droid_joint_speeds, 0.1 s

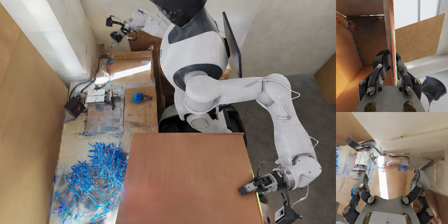R joints -91 -67 124 -110 -37 -17 65, 437 -421 589, 81 23 -53, 9 -95 -29, 120. L joints 169 -94 -168 -92 -93 -25 -81, -79 597 867, 97 22 14, -8 -25 96, 10. Camera 160 665 1556, -4 -48 -88, -100 9 0

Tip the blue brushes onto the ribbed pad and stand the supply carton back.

[0.00, 0.00, 0.00, 0.00, 0.00, 0.00, 0.00, 0.00, -0.17, 0.01, -0.17, -0.55, 0.28, 0.07, 0.01, 1.00]
